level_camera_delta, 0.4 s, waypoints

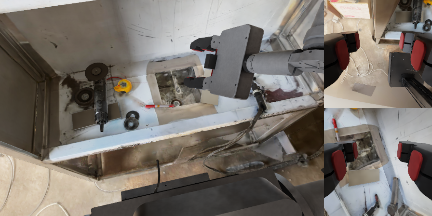R 114 606 464, -32 75 57, 18 -55 82, 106. L -477 498 97, -2 94 33, 98 -5 20, 106. Camera 840, 0 90 43, 100 0 0

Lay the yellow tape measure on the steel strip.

R370582509480505517500 L500500500
